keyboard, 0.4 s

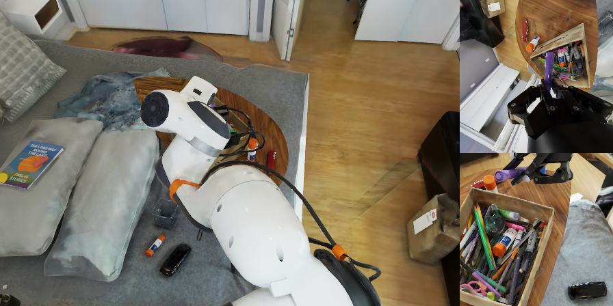R -42 720 655, 30 74 60, -92 39 -2, 18. Camera 949, 0 80 59, 100 0 0

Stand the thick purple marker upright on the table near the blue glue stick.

> d14 r5 s28 i14 e9 x17
